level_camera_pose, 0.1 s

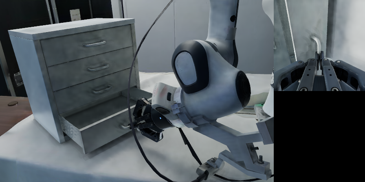R -40 351 597, -68 50 53, 33 86 -39, 7. Camera 409, -3 38 93, 100 8 0
R490588399432550553533586461007

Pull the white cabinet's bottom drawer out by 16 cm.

R492587397432550553533586461000
